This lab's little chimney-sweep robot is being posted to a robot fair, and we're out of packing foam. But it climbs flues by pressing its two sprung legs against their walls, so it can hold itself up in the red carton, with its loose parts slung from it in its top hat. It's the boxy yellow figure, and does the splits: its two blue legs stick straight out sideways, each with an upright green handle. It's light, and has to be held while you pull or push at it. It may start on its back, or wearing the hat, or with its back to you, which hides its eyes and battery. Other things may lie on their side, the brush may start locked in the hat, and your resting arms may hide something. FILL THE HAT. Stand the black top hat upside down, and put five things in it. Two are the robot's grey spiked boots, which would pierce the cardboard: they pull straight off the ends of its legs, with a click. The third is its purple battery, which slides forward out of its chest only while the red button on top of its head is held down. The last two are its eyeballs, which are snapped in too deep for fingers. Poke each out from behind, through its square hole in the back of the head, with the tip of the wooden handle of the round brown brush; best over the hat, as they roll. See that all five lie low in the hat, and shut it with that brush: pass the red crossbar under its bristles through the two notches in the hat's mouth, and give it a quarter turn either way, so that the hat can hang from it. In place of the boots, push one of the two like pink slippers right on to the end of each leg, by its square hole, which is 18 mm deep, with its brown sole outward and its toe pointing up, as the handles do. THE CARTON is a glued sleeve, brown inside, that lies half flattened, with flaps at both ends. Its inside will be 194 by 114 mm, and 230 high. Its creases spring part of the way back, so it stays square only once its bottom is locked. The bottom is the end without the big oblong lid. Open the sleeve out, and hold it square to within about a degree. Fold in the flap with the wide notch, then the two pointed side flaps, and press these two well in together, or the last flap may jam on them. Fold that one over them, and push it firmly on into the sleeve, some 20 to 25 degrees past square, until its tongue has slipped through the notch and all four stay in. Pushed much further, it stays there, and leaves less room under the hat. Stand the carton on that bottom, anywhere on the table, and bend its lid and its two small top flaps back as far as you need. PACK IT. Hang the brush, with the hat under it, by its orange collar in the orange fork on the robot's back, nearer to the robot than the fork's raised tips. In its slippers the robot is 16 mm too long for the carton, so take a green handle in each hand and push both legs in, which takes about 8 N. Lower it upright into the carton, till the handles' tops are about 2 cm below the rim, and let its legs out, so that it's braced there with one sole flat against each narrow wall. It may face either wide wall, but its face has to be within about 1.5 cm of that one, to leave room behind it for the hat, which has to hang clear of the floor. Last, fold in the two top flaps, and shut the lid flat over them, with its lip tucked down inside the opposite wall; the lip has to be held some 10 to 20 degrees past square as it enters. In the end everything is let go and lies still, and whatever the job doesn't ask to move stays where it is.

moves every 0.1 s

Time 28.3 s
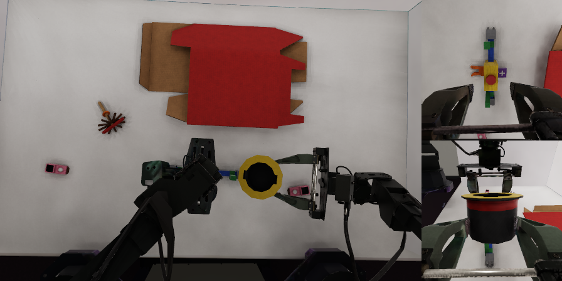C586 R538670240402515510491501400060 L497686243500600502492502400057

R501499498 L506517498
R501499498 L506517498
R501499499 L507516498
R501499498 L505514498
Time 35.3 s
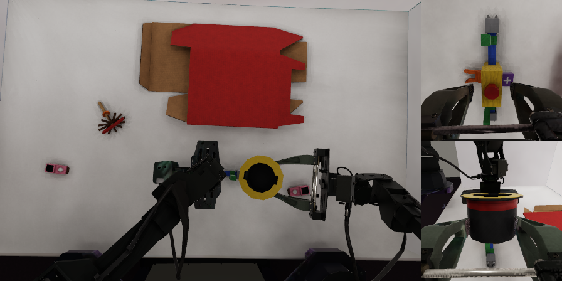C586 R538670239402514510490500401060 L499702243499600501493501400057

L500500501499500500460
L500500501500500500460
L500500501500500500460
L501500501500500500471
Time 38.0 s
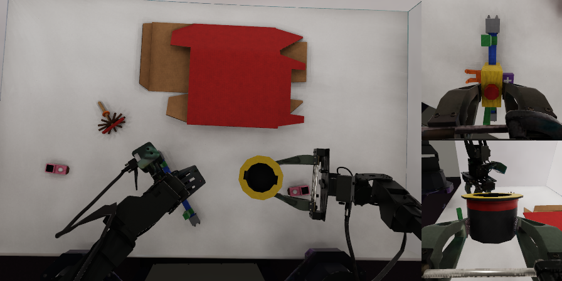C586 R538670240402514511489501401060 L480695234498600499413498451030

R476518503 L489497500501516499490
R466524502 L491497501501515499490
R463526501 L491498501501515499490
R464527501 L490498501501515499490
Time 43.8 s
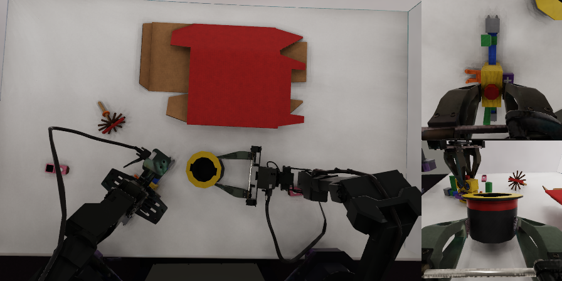C586 R508701243402515511489500401060 L461702232500600500420501560030

R498506499 L499503500
R499506499 L499503500
R500507500 L500503500
R500508500 L500503500
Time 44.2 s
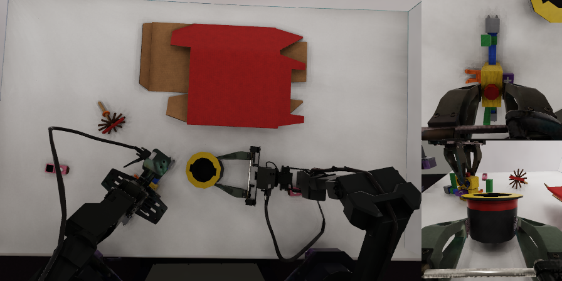C586 R508704242402515511489500401060 L461702232500600500420501560030

R500506500 L500502501
R501505500500500499490 L499502501
R502508500500500497490 L499503500
R503510500500501495490 L500503500
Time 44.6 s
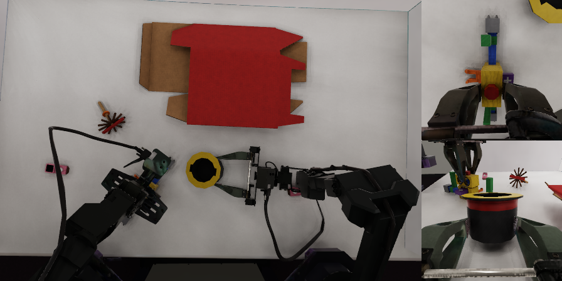C586 R508705242402515511489501401060 L461702232500600500421501561030

R500500500500500500490 L500503500
R500500500500500500490 L500502501
L499502500
L499503500
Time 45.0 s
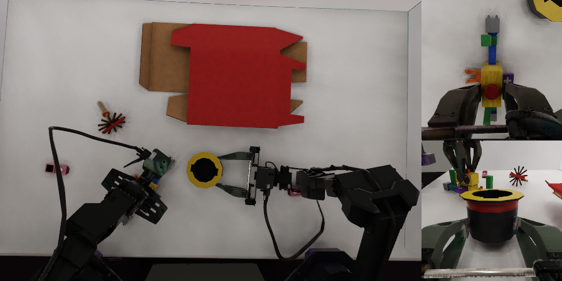C586 R508705243402516511489501401059 L461702232500600500421501561030

L499503500
R501502499499500499490 L499502500499500500514
R501503499499500498490 L499501500499500500507
R502504500499501497505 L500500500500500500514
R503505500499500497500 L499500501500500500508
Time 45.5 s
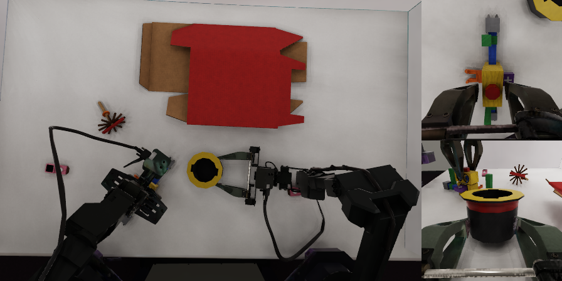C586 R508706242402518511489501401059 L461702232500600499421501561043

R503506500499500496508 L500500501500500500505
R504506500499501497500
R504504500499501498514 L500498501
R504502501500501499507 L500496501
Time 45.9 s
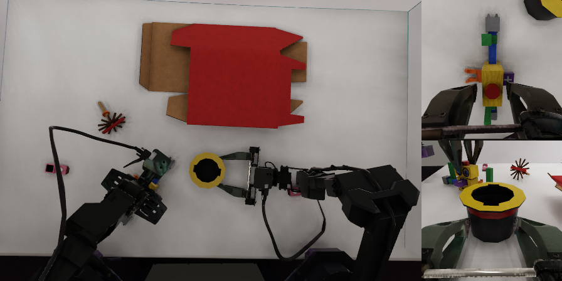C586 R508708242403521510490501401062 L461702231500600499421501561046

R505502500500501499505 L500486501
R505502500 L501476502
R512493498 L501475504503502497500
R520485497 L503478505505504495500
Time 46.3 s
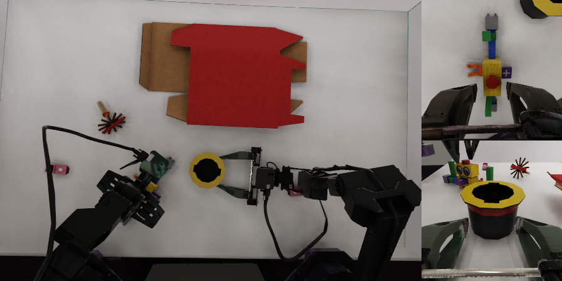C586 R511707242403521510490501401064 L461696231501600500422501562046

R524480499 L501481505507507491490
R523478499 L499483502508509489490
R515485498 L497485502509509487489
R507492498 L497486500510510486493
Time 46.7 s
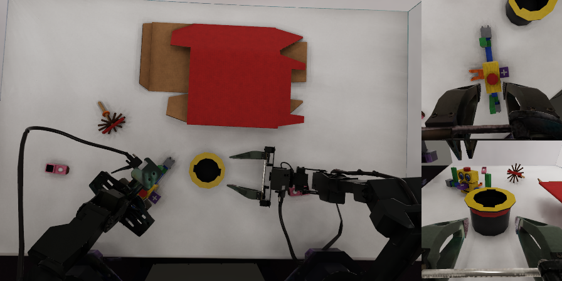C586 R517702242403521511489502401064 L460690231515599508431504573032

R502497497 L498488501510510486490
R502498498 L498489501509509487493
R502497498 L498490501509508487490
R502498499 L497490501508508487493
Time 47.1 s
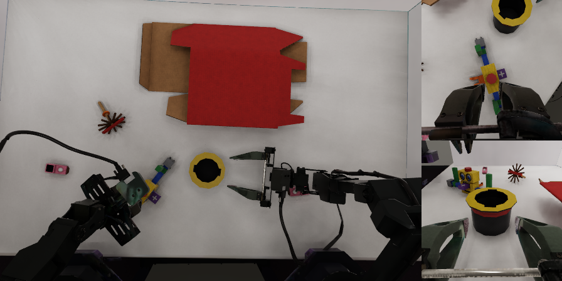C586 R517701242403521511489502401064 L460686231532594515444505583020

R502498500 L497490501508508487490
R502497500 L498490501508507487493
R502497500 L499493501505503491500
R502497500 L500494501504503492500
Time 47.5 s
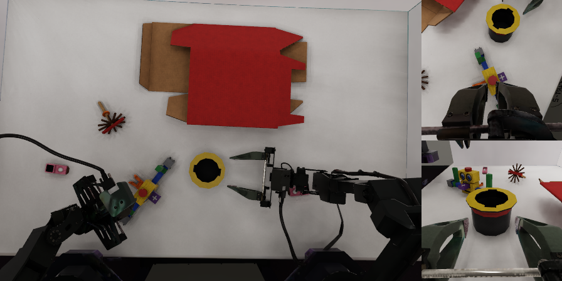C586 R517701242403521511489501401064 L459683231545587520453504588012

R502498500 L500494499504506491500
R502498500 L499493500504505491500
R501498499 L498493500504504491489
R501498500 L499493501505505491489
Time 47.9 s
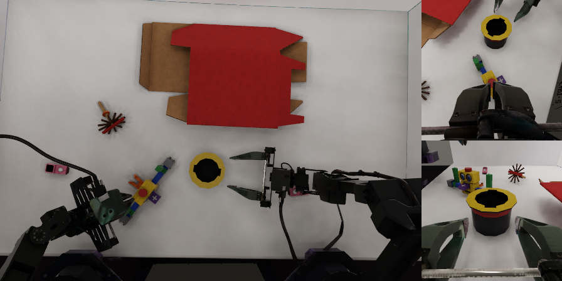C586 R517701242403521511489501401064 L459680230554581521462502592001

R501499499 L499495501503503493500
R502499499 L501498501500500496500
R502499499
R501499499 L502501499
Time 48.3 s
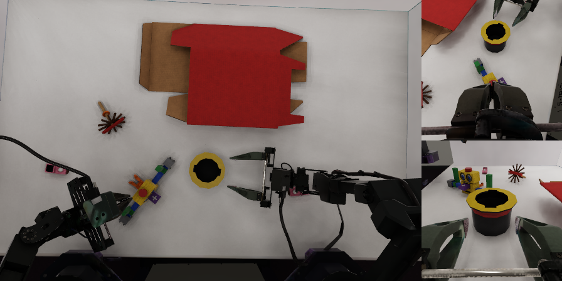C586 R517701242403521511489501401064 L458679231558579522463501593000

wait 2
R502499500
R502499500
R501498501
hold
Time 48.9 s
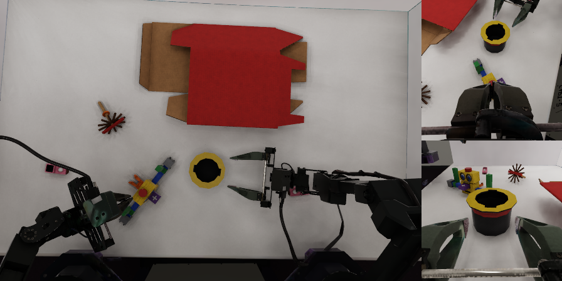C586 R517701242403521511489501401064 L459679230558578522462502593000

hold
hold
hold
hold
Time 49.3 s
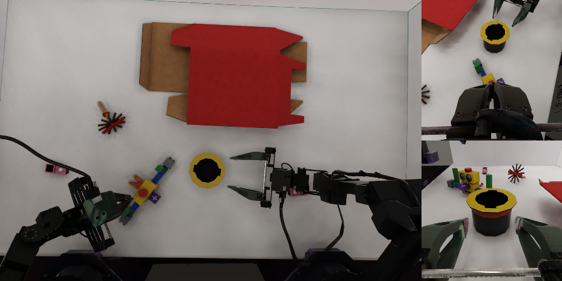C586 R517701242403521511489501401064 L459680230558578521462503593000

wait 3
R498487491499500500491
R497475484499500500491
R495468481500500500494
R483473482498502502495
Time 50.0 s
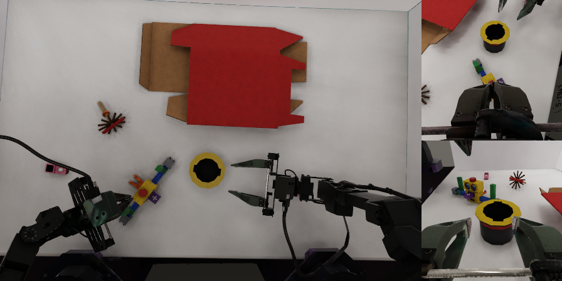C586 R517693238403521513487500401055 L459680230558578521462503593000

R471478483496505504500
R476487488497504503500
R473493489496506503500
R469497490494511503500
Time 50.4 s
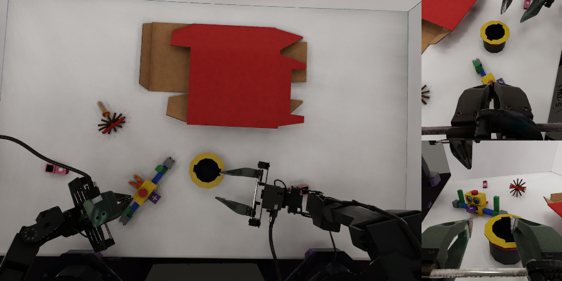C586 R508688234404519520479495402052 L459680230558578521463503593000

R468499487495509503500
R469503481495511501500
R473506479495516500500
R480511472497517496500
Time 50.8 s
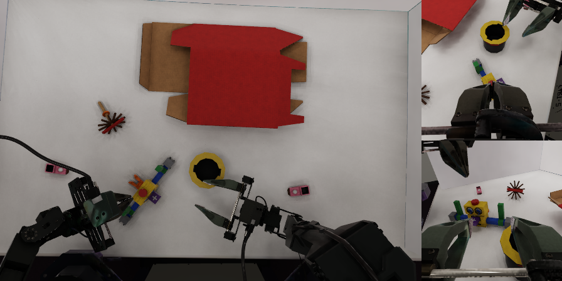C586 R497687228408519534464489407052 L459680230558578521463503593000

R489513468500517494500
R502510474504516492500
R510508478506515492500
R497514485505512493500
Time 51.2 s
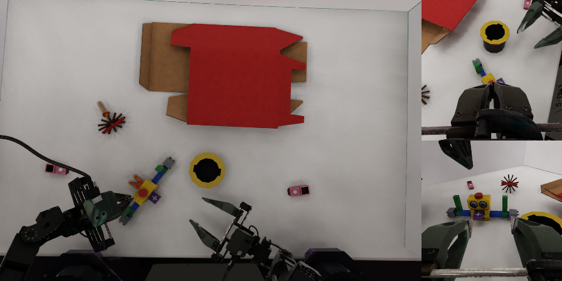C586 R495690219417524551447496415052 L459680230558578521463503593000

R481521488503510495500
R480517493502506497500
R475517497501505499500 L502505501
R469520500500505499500 L504510501
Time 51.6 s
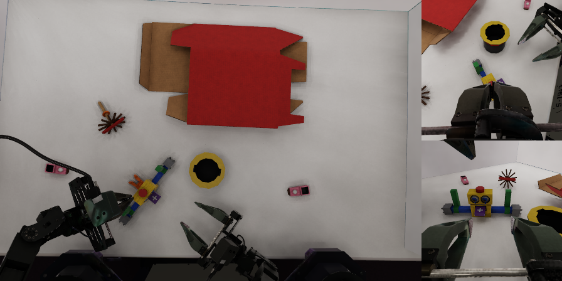C586 R489695217423525558440500420052 L459680231558578522463502593000

R466521497500504499500 L505513502
R468519499 L505514500
R472517503 L504515498
R477516506501501499500 L504513498
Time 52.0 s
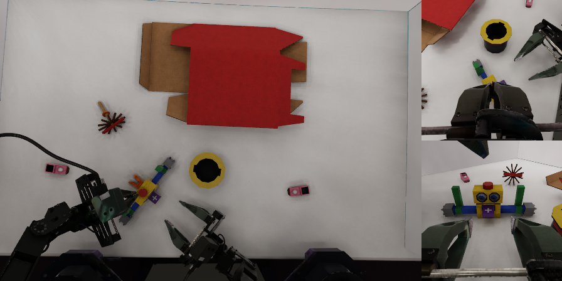C586 R479701217424526560438500422052 L461684232558578522463501593000

R481513505 L503511498
R485510506 L503510498
R488509506 L502509498
R490508506 L502509497
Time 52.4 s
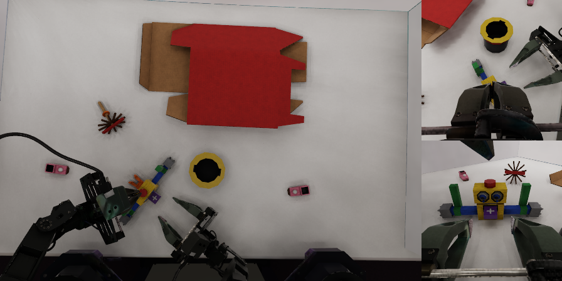C586 R475703219425526561437500423052 L462687233558578522463502593000

R490507505 L502508497
R490506505 L501508497
R490506505 L502508497
R491506505 L502507497
